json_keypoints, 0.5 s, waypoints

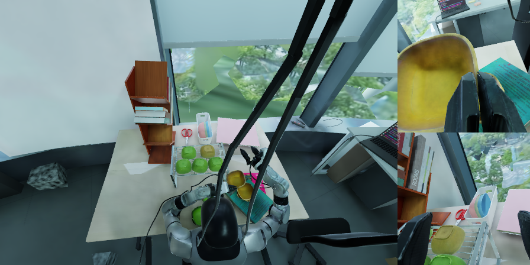R 373 -195 339, 92 38 2, 37 -88 -31, 69. L 223 -122 228, 15 -98 -14, -96 -11 -26, 2. Camera -115 66 1021, 67 -3 -74, -6 -100 -1
{"right": {"points": [261.6, -240.5, 336.8, 356.3, -156.0, 352.8, 388.8, -233.8, 325.0]}, "left": {"points": [205.3, -4.8, 245.4, 212.9, -123.3, 225.3, 233.7, -121.0, 231.0]}}

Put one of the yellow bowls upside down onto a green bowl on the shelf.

{"right": {"points": [286.9, -141.8, 323.3, 349.0, -60.4, 400.1, 406.8, -107.3, 351.5]}, "left": {"points": [216.4, 82.1, 275.9, 232.4, -33.4, 306.0, 251.6, -28.5, 307.9]}}
